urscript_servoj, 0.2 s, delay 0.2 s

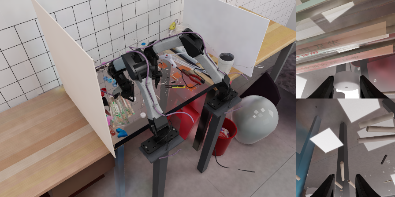R joints 31 134 103 -68 -16 60, 323 17 28, -28 15 -95, -50 -86 1, 23. L joints -3 124 81 -60 17 -56, 334 166 16, -22 -28 -93, 82 -58 -2, 29. Camera -520 706 1072, 55 -42 -73, -61 -79 0
servoj([0.5383, 2.3417, 1.7931, -1.1934, -0.2745, 1.0476]) # right
rq_move(190) # right
servoj([-0.0454, 2.1626, 1.4205, -1.0471, 0.2914, -0.9761]) # left
rq_move(172) # left

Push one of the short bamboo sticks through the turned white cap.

servoj([0.5409, 2.3578, 1.7609, -1.1463, -0.2714, 1.0188]) # right
rq_move(191) # right
rq_move(182) # left
